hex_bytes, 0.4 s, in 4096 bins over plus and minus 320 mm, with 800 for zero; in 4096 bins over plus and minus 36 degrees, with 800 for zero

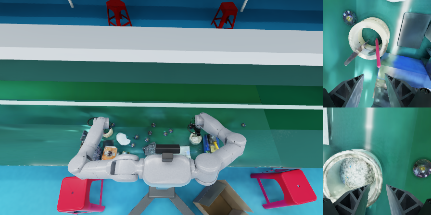R 324 1354 497, 0 100 0, -7 0 100, 21. L -476 1269 474, -33 93 16, 9 20 -97, 30. Camera 1436, 2 88 48, 100 -2 0

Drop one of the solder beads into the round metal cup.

7E47D380780380180ABC5800800800800800800A2A
